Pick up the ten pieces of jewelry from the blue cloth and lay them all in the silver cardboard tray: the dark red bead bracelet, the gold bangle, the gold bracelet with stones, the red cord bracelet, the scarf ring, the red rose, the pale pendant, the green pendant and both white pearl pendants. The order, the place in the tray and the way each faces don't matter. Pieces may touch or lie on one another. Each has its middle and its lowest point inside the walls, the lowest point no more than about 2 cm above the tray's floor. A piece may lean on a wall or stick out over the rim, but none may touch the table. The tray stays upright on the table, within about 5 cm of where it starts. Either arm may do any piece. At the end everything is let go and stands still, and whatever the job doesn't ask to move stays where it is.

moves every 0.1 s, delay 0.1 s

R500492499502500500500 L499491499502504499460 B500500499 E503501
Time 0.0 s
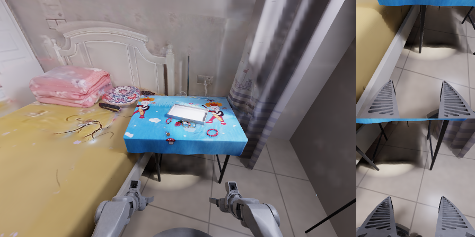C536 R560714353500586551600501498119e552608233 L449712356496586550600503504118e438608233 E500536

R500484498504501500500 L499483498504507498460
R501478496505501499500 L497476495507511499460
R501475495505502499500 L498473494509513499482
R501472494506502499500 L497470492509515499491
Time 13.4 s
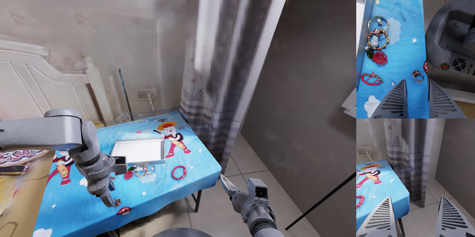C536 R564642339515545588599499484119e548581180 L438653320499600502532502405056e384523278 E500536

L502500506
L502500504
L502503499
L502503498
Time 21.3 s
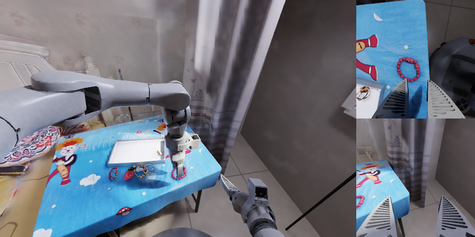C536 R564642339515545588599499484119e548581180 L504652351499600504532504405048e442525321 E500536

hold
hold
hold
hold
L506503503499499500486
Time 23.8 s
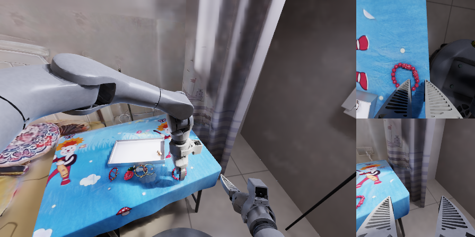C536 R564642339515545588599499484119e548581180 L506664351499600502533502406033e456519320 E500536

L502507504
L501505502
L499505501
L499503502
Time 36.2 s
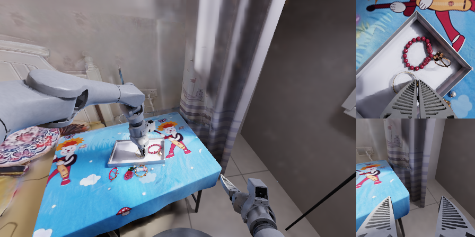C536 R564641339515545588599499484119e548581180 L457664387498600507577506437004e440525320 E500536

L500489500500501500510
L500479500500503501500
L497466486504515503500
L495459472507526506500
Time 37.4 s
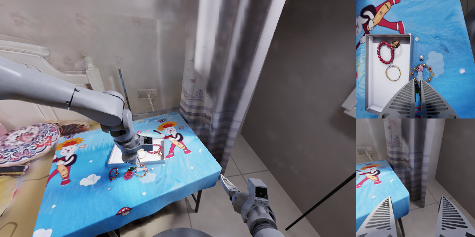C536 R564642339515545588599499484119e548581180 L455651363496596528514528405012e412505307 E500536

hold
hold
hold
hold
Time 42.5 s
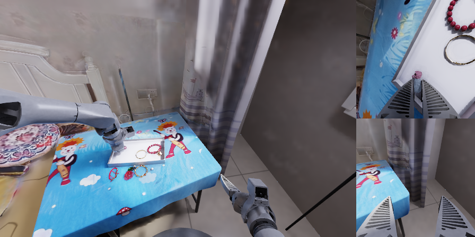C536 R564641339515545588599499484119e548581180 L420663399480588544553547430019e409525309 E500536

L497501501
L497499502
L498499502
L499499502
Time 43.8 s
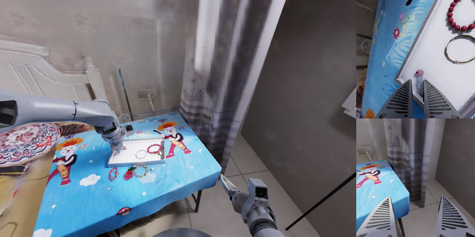C536 R564641339515545588599499484119e548581180 L421657398480588544551548429028e408522308 E500536

L539475475495507499500
L549489469493509498500
L556498465491512498500
L557500465490513499500
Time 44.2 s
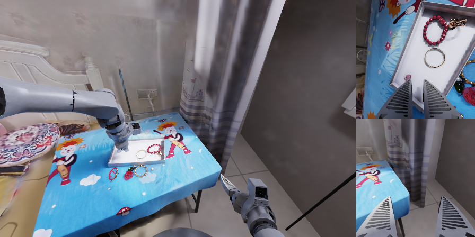C536 R564641339515545588599499484119e548581180 L438651386486591538542540419028e409516307 E500536

L557501465489514499500
L557501464489514498500e519494511
L550500470490514499500e519494510
L545499474491513499500
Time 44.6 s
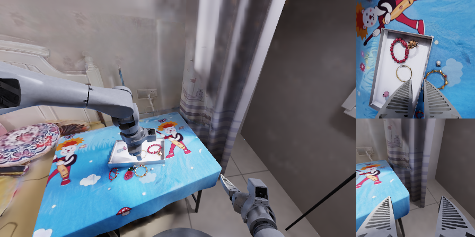C536 R564641339515545588599499484119e548581180 L460652371494596526526526407028e416513311 E500536

L533499481493511499500
L523500487494510499500
L513499495497505499500
L506498501
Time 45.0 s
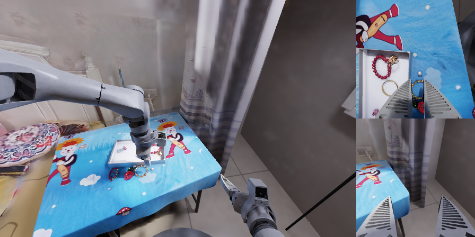C536 R564641339515545588599499484119e548581180 L469652365497598518515518403028e421511313 E500536

L502499501
L502499500
L502499500
L502499500
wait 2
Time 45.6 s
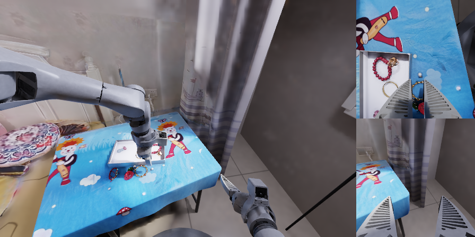C536 R564641339515545588599499484119e548581180 L469652365498598518515518403028e422512314 E500536

L504505500500500500496
L506510501
L504517499
L502520498
L501521498
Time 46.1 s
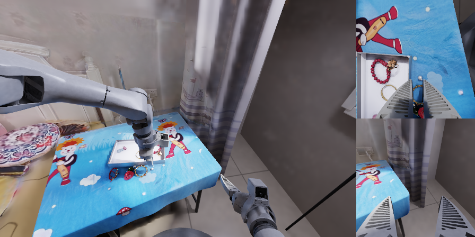C536 R564641339515545588599499484119e548581180 L471657366498598518515518403025e423514315 E500536

L500520499
L498516499
L497512499
L498511500
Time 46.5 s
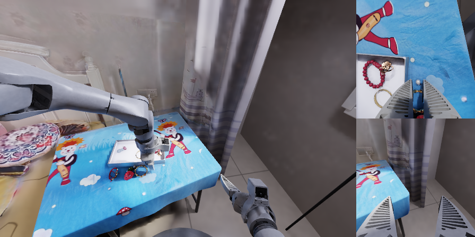C536 R564641339515545588599499484119e548581180 L471662365498598518515518403025e425518316 E500536

L498511501
L498509500
L498507500
L498504500
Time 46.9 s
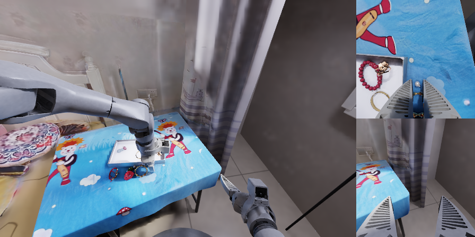C536 R564641339515545588599499484119e548581180 L472665365498598518515518403025e425520316 E500536

L497503501
L497502501
L498502500
L498502500
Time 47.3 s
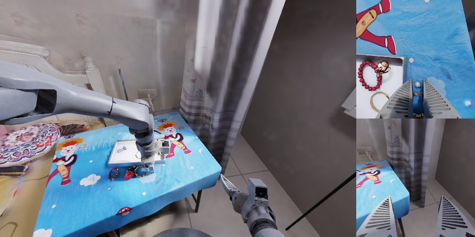C536 R564641339515545588599499484119e548581180 L472665365498598518515518403025e425520316 E500536

L498502500
L498501500
hold
hold
L499500500500500500475
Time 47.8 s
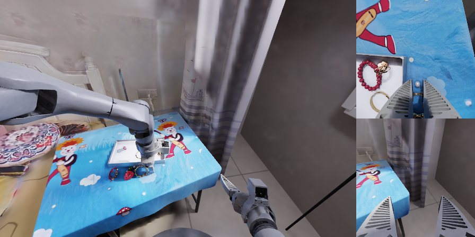C536 R564641339515545588599499484119e548581180 L471666366498598518515518403025e425520317 E500536

L500500500500500500475
L500500500500500500489
L500500500500500500489
L500500500500500500489
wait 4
L500489500
L500478500
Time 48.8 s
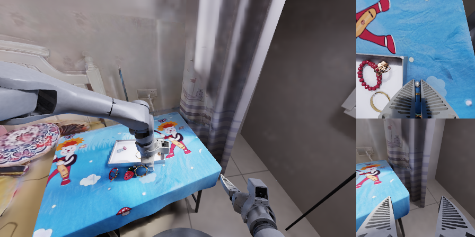C536 R564641339515545588599499484119e548581180 L471664365497598518514518403012e424517315 E500536

L485466506
L471459510500501500490
L450471520502504500490
L441485525503507500490
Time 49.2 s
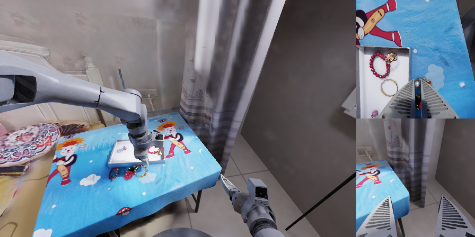C536 R564641339515545588599499484119e548581180 L459653368497598518511518402012e418511312 E500536

L436493525503508500490
L437494526503509499490e468501478
L437496525503509499490e470507479
L434502520502508500490
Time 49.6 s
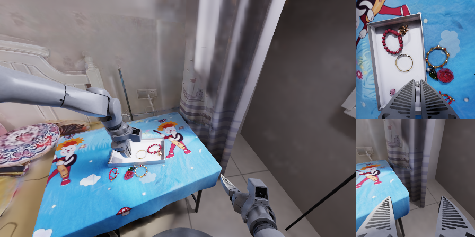C536 R564642339515545588599499484119e548581180 L434652378499598522497522402012e408510306 E500536

L451521514501505500490
L469537510501503500490
L487534502
L498520499e501516503
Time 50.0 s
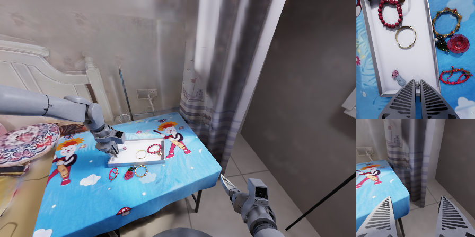C536 R564641339515545588599499484119e548581180 L418662381500597523492523403012e404516304 E500536

L503507501e498508500
L500504498
hold
L499499502
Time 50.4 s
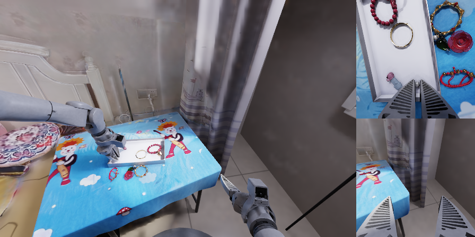C536 R564641339515545588599499484119e548581180 L419664381500597523491523403012e405519305 E500536

L500499502
L500499502
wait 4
L500499500500500500514
L500499500500500500509
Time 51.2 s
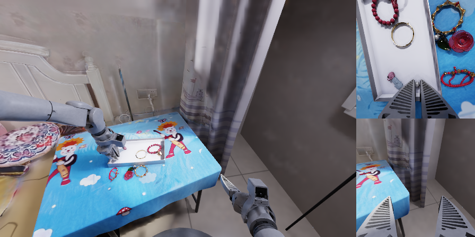C536 R564641339515545588599499484119e548581180 L419664382500597523491523403012e404519304 E500536

L500488500500500500508
L500477500
L515469489498503500500
L529466478496506500500
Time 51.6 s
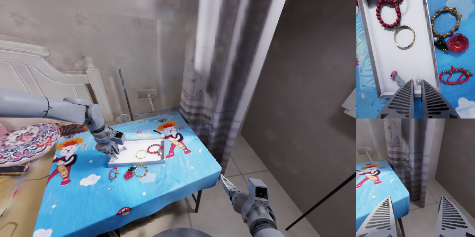C536 R564641339515545588599499484119e548581180 L421657379500598521490521403019e404515303 E500536

L545477469494509501500
L552491463493510501500
L553500460491511501500e510497508
L549502461490510501500e513501511
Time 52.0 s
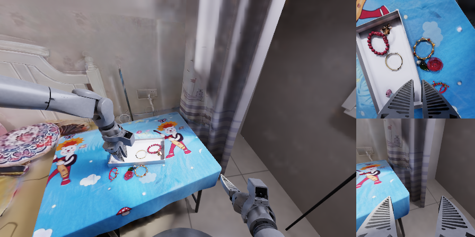C536 R564642339515545588599499484119e548581180 L440651365502599512477512403019e405509303 E500536

L536504471492509501500
L525503479493508501500
L514501489496504500500
L507501495
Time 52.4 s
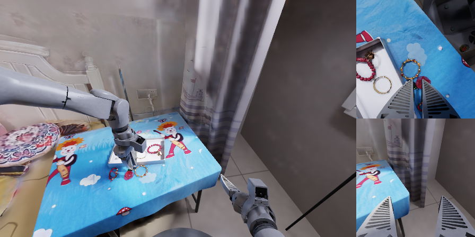C536 R564642339515545588599499484119e548581180 L450652357500600503467503406019e409509306 E500536

L503501497
L502500497
L502500497
L502500498
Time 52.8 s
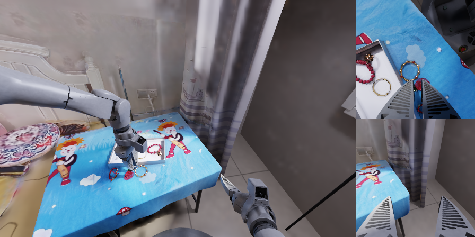C536 R564642339515545588599499484119e548581180 L450652356501600503467503406019e409509306 E500536

hold
hold
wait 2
L506508496500500500510
L511516492500500500510
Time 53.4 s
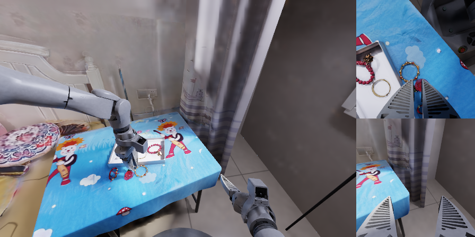C536 R564642339515545588599499484119e548581180 L452654356501600503467503406025e410511307 E500536

L508523492500501500506
L503525496
L500522499
L499518499
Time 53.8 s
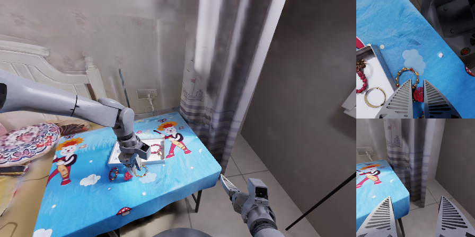C536 R564642339515545588599499484119e548581180 L453661354501600502467503406027e412514309 E500536

L500513501
L499510501
L499506502
L499504502
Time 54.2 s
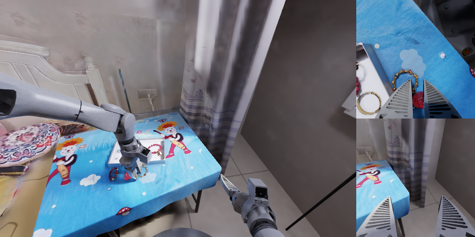C536 R564642339515545588599499484119e548581180 L453665353501600502467502406027e413517310 E500536

L499503502
L500501502
L500500503
L499500503
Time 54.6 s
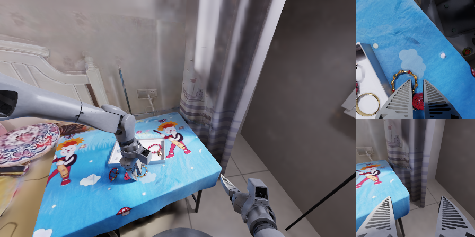C536 R564642339515545588599499484119e548581180 L453666353501600502467503406027e413517310 E500536

L499500502
hold
hold
hold
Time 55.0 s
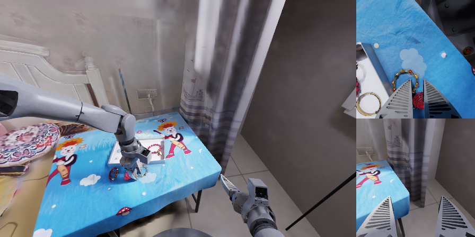C536 R564642339515545588599499484119e548581180 L453666354501600503467503406027e413517310 E500536

L500500500500500501495
L500500500500500501495
L500500500500500500495
L500501500500500500495
L500500500500500500495
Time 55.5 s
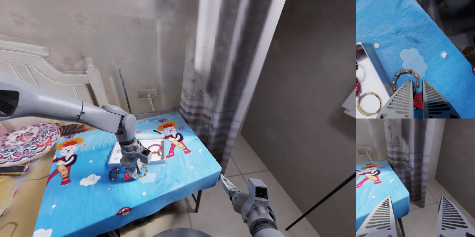C536 R564642339515545588599499484119e548581180 L453666354501600503466503406019e413517310 E500536

L500500500500500500495
L500500500500500500495
L500500500500500500495
L500500501500500500495
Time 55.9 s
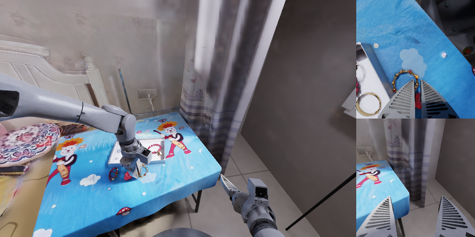C536 R564642339515545588599499484119e548581180 L453666354501600503466503406011e413517310 E500536

L500500500500500500495
L500500500500500500495
L500500500500500500495
L500500500500500500495
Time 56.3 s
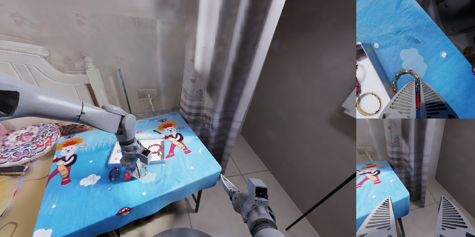C536 R564642339515545588599499484119e548581180 L453666354501600503467503406008e413517310 E500536

L500500500500500500507
hold
hold
hold
